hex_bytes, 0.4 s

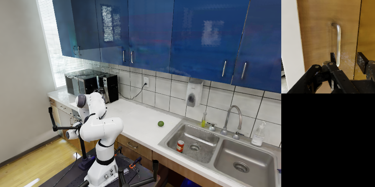R -466 994 1388, 54 40 74, -24 92 -32, 43. Camera 1080, 0 37 93, 100 0 0

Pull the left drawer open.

7FC8048218077FA7FB7F8
